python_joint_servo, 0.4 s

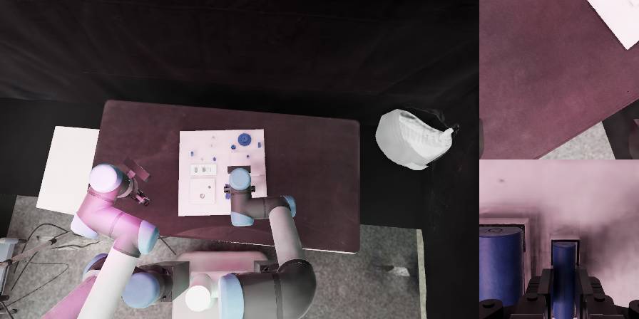R joints -177 -86 137 -140 -90 1, 370 -99 42, 0 0 -100, 2 -100 0, 13. L joints -203 -118 117 -90 -89 17, 330 260 305, 3 1 -100, -64 -77 -2, 85. Camera 140 -86 1445, 26 -1 -97, -1 -100 1
right.servo_j([-3.096, -1.510, 2.388, -2.447, -1.571, 0.022])
right.gripper.move(0.013)
left.servo_j([-3.544, -2.055, 2.040, -1.574, -1.552, 0.290])
left.gripper.move(0.085)

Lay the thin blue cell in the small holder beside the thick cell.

right.servo_j([-3.098, -1.502, 2.392, -2.455, -1.571, 0.022])
right.gripper.move(0.000)
